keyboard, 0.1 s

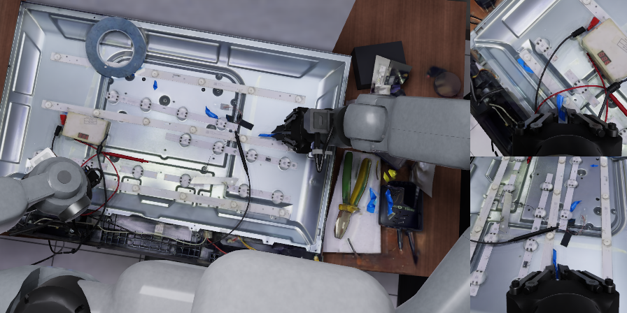R 84 1259 264, -49 86 10, 1 -11 99, 7. L -323 1267 155, -14 98 14, 78 2 63, 13. Camera 1361, 0 99 17, 100 0 0

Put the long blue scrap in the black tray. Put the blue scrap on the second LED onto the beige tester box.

R> d9 r7 s5 x7 L> d2 r10 w9 i1 e3 j1 x6
